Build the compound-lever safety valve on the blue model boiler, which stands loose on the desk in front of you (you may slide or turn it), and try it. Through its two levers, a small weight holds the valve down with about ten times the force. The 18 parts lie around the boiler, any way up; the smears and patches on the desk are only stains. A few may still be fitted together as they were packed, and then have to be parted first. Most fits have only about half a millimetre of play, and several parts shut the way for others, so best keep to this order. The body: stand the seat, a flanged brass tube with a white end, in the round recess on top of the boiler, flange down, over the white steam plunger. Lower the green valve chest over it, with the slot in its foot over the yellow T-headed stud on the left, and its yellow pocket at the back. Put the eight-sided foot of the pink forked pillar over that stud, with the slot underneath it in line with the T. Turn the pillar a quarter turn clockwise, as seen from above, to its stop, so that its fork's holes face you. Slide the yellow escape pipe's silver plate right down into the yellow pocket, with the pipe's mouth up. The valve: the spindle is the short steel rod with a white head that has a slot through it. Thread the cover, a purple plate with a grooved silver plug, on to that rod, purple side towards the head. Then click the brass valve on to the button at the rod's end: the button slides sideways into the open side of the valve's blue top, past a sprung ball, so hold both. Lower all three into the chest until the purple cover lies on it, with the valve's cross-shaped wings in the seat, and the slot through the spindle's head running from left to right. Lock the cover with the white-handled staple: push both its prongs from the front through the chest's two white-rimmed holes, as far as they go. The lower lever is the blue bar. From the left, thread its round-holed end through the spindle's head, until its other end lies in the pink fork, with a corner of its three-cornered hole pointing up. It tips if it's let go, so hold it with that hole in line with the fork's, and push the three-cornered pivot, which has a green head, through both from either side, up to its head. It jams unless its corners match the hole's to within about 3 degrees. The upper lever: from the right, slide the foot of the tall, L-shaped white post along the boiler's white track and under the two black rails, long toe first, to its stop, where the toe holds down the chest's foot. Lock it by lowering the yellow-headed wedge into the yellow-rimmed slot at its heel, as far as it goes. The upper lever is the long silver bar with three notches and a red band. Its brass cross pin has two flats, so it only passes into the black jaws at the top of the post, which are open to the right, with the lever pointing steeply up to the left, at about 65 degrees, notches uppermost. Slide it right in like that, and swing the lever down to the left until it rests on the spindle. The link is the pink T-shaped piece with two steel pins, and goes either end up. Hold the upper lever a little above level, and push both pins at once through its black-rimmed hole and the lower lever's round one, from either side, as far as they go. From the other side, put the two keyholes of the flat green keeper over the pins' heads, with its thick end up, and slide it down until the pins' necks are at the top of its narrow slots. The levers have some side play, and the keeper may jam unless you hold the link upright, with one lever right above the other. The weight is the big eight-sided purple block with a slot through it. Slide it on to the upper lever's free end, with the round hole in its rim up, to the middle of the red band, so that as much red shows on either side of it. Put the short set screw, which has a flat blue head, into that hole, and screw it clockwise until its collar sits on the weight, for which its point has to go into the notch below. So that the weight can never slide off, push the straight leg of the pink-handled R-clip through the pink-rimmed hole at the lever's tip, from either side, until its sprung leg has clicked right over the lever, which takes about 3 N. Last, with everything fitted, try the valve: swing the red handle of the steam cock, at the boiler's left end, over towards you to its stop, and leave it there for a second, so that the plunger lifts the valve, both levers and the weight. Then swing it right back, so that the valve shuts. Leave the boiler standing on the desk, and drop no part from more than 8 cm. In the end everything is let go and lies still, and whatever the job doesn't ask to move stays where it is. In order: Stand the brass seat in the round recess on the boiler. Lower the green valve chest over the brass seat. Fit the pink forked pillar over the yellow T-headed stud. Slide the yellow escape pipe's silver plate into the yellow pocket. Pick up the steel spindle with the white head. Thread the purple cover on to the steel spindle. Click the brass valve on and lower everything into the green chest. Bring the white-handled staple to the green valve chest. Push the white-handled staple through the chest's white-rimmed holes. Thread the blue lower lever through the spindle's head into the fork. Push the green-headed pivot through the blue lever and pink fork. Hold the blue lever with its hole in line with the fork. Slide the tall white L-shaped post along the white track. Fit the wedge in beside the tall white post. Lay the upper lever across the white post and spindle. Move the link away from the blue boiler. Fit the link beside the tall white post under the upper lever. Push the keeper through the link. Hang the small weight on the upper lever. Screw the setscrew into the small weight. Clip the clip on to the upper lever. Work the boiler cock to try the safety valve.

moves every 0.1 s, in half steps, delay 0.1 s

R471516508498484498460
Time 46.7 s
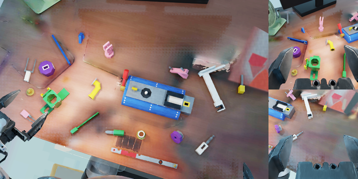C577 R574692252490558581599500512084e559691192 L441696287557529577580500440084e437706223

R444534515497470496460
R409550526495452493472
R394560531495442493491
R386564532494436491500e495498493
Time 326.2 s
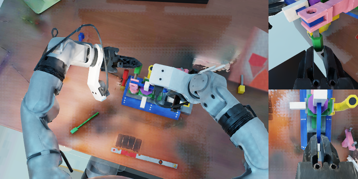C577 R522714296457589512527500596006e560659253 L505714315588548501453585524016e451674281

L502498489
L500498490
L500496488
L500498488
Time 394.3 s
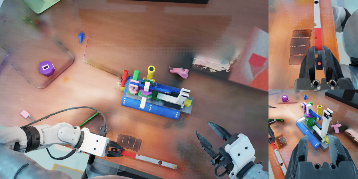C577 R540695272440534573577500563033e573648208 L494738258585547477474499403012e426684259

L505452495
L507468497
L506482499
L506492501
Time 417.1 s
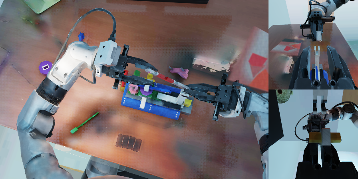C577 R530689293405517527472500404006e570663241 L513682298596501473473499404027e444687273

L504490501
L504490501
L504490499
L504490499
L504490499
L504490499
L504490499
L504490499
L504490499
L504490499
L502492500
L502494500
L502496500
L502496500
L500496500
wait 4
L508496498
L516498497
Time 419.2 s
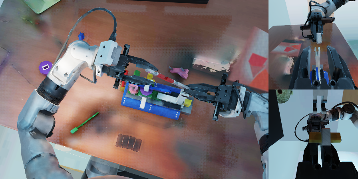C577 R530689294405517527472500404006e570663241 L514682298596501473473500404027e444687274

L519500494
L519502494
L517502495
L515502495
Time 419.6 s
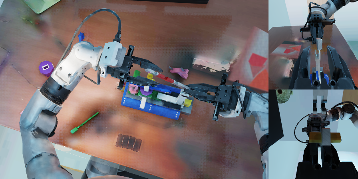C577 R530689294405517527472500404006e570663241 L516681297596500473473501404027e446688274

L513502495
L514502497
L514502497
L514502497
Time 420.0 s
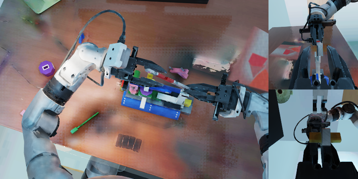C577 R530689294405517527472500404006e570663241 L518681297596501473473501404027e447688274

L512504498
L511502496
L511502496
L513500495
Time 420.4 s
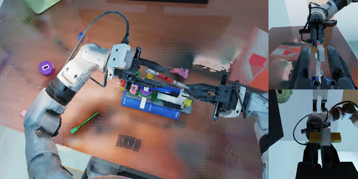C577 R530689294405517527472500404006e570663241 L520681297596501473473500404027e448688275

L513502495
L513502495
L511502496
L507502497
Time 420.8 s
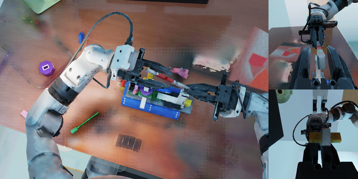C577 R530689294405517527472500404006e570663241 L522681296596501473473500404027e449688275

L506500499
L504500499
hold
hold
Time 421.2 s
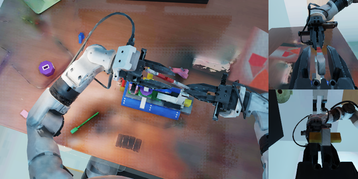C577 R530689294405517527472500404006e570663241 L523681296596501473473501404027e449688275

hold
L502502500500498500474
L500502500500498500474
L500502498500500500488
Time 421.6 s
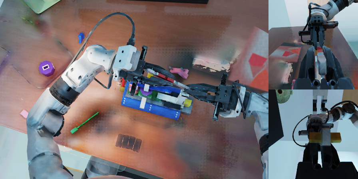C577 R530689293405517527472500404006e570663241 L523681296596501473473501404010e449688275

L500502500500500500495
L500502500500500500495
L500502500500500500495
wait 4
R498500500500500500514
R498500500500500500514
R498500500500498500511
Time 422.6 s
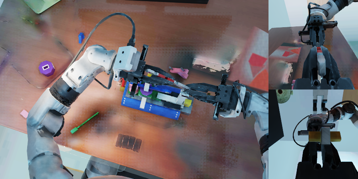C577 R530689294405517528472500404013e570663241 L523682295596501473473501404006e449688275

hold
hold
hold
hold
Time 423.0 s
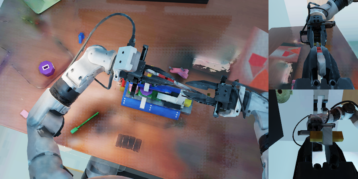C577 R530689294405517527473501404019e570663241 L523682295596501473473501404006e449688275

hold
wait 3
L504494499503498518495
L507488497508498533495
L511486494513498544495
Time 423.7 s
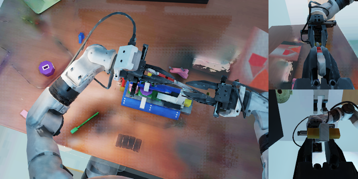C577 R530689294405517527473500404019e570663241 L524681296596506474474501404006e449686276

L515488491513500546495
L515494493512498551495
L513496495514496550495
L512500500514494550495
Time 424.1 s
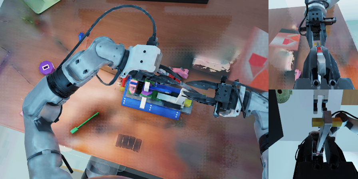C577 R530689294405517527473500404019e570663241 L527677294590534475473502404006e451675281

L514500499512494549495
L507506505506494531495
L498510509501494516495
L496506509501496504495
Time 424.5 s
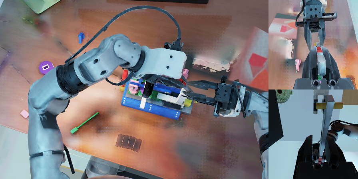C577 R530689294405517527473500404019e570663241 L529677292580556478472502404006e457665283

L498500509
L498498509
L497498507
L499496506
L500496508
L500496508
L499496506
L499496506
L499496506
L499496506
L499496506
L499496506
L499496506
L499496506
L499496506
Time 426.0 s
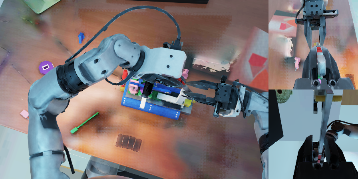C577 R530689294405517527473500404019e570663241 L529678293579557479473501404006e457665283

L499496506
L499496504
hold
hold
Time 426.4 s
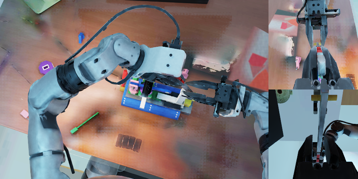C577 R530689294405517527473500404019e570663241 L528678294579557480474501403006e457665283

hold
hold
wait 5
R500500500500500500480
R500500500500500500480
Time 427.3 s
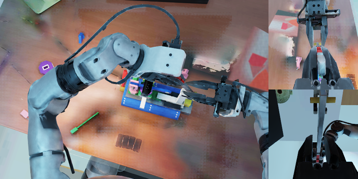C577 R530689294405517527473500404019e570663241 L528677294580557480474502403006e456665283

R500500500500502500493
R500500500500502500495
R500502500500502500495
R502502502500500500495
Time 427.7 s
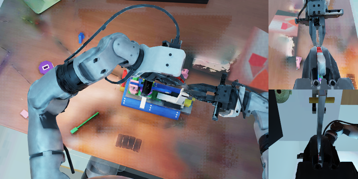C577 R530689293405517527473500404006e570663241 L528677294579557480474502403006e456665283

hold
hold
hold
hold
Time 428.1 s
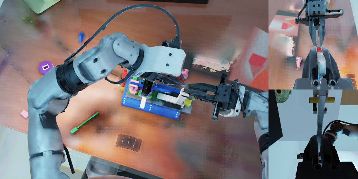C577 R530689294405517526474501404006e570663241 L528677294580557480474502403006e456665283

L502500498500500500528
L502500498498500500528
L500502498498500500520
L500502498
hold
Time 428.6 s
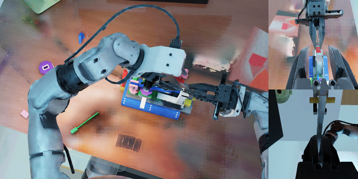C577 R530689294405517527473500404006e570663241 L529677294580557480474502403032e457665283

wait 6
L482488503
L463474509
L450464514
L449462510
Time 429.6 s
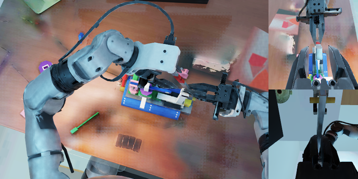C577 R530689294405517527473500404006e570663241 L526676295580557480475501403032e455664283

L435482502501492494500
L419502493499482486500
L413540470497472476500
L417558453500468467500
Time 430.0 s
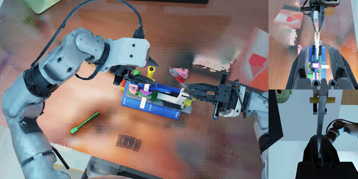C577 R530689294405517527473500404006e570663241 L511675297584553487485499401032e441665277

L422566444503466463500
L426550445510466459500e404554343
L427542451514464457500e437556335
L422538464520458457500
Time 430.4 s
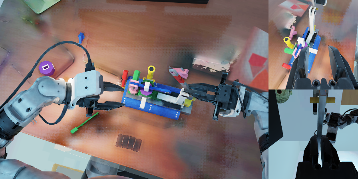C577 R530689294405517527473500404006e570663241 L494693287593538505510490401032e421678253

L425530480524460467500
L431534481517468474500
L460524485512484488500
L484516489506496497500
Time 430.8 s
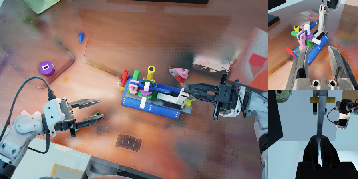C577 R530689294405517527473500404006e570663241 L482699283594517530531493405032e420688229

L500506490
L500506490
L502506489
L502506491
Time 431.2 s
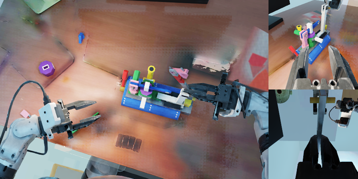C577 R530689294405517527473500404006e570663241 L479701283593514533534496406032e421689226

L502508491
L502508489
L502508489
L502506489
L502508489
L502508489
L502506489
L502506489
L502508489
L502506489
L502508489
L502508489
L502506489
L502506489
L502506489
L502508489
L502508489
L502504491
L502504491
L502504491
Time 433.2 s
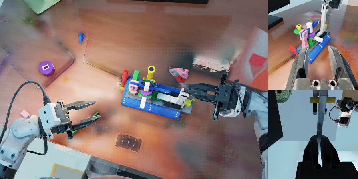C577 R530689294405517527473500404006e570663241 L479701283593515533534496406032e420689225

R502494500498500502495 L503504493
R504488499499498504495 L503504493
R502488500 L503504493
R500492502 L503504493
R498496500 L503502493
R500496502 L503504493
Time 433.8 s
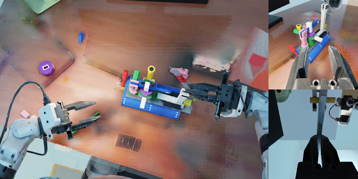C577 R531688293405516526473499404006e570663241 L479701283593515533534495406032e420689225

R500496502 L503504495
R500496502 L503502495
L503502495
L501502496
L501504496
L501504496
L501504496
L501504496
L501504496
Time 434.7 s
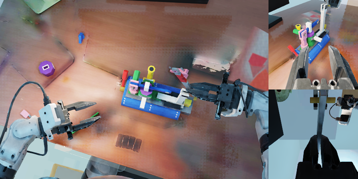C577 R531688294405516526473499404006e570663241 L479701283593515533534495406032e420689225

L501504496
L501502496
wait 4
R496500501
R492500502
R492500500
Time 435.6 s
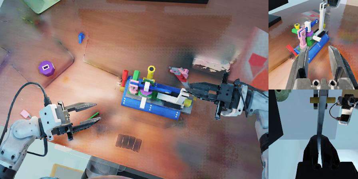C577 R531688294405515526474499404006e570663241 L480701282593515532533495406033e420688225

R492502500
R492504500
R494504499
R493504497
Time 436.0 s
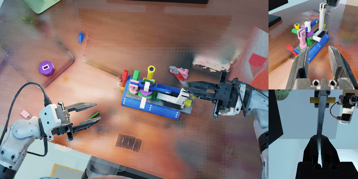C577 R529687294405515526473500404006e570662242 L480701282594515532533495406033e420688225

R491506498
R492506500
R492506500
R490506500
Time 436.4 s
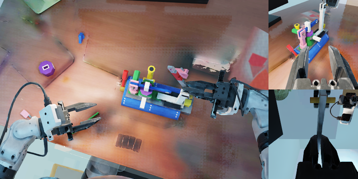C577 R528687295405515526473500404006e570662242 L480701282594515532533495406033e420688225

R490506500
R490506500
R493506497
R491504498
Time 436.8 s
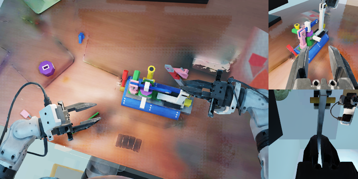C577 R527687295405515526473499404006e569662242 L480701282594515532533495406033e420688225

R489504498
R490504500
R490504500
R492504500
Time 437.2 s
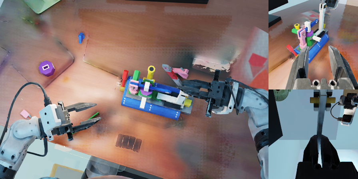C577 R526687295405515526473499404006e569662243 L480701282594515532533495406033e420688225

R492504500
R492502500
R490502500
R490504500
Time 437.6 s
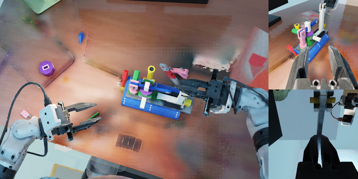C577 R524687296405515526473499404006e569662243 L480701282594515532533495406033e420688225

R492502500
R493502497
R495502497
R498502498
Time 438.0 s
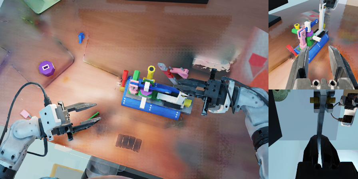C577 R524687296405515526473499404006e569662243 L480701282594515532533495406033e420688225

R498502498
R498502498
R497502496
R495502497
R497502496
R498502498
hold
hold
R498502498
R498502498
R498502498
R498502498
R498502498
R498502498
hold
R500500500
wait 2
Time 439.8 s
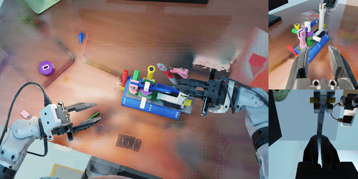C577 R524688296405516526473499404006e569662243 L480701282594515532533495406033e420688225

hold
R492506502495500487495
R487510505491500473495
R483516505488502462495
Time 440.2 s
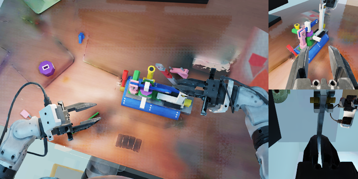C577 R523688296405521525474499403006e569660244 L480701282594515532533495406033e420688225

R483518505488502460495
R483520505488502460495
R485522505488502460495
R486522503488502460495
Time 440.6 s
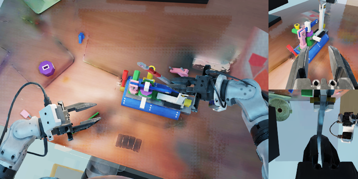C577 R520691297414545523474499403006e567652245 L480701282594515532533495406033e420688225

R488524502488502458495
R490526502488502458495
R492526502488502458495
R492526502488500460495
